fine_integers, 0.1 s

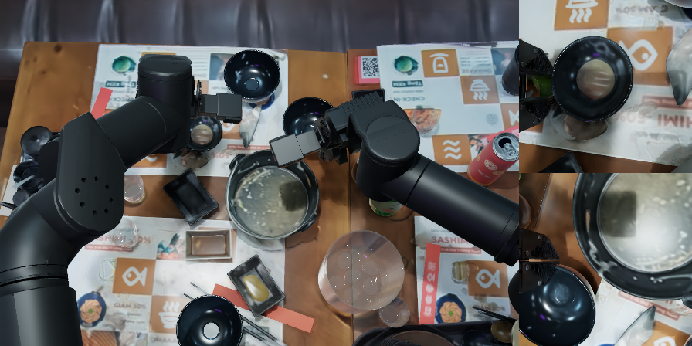R 558 -64 50, 18 7 -98, 91 36 19, 4. L 584 238 23, 8 14 -99, -100 -4 -9, 27. Camera 144 51 1057, 34 1 -94, 2 -100 0
55823,-6389,5004,16924,25003,2414,368,58411,23807,2257,-21588,20591,621,2738

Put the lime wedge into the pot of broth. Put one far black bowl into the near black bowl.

55744,-6267,5869,16943,25038,2399,0,58411,23807,2257,-21588,20591,621,0
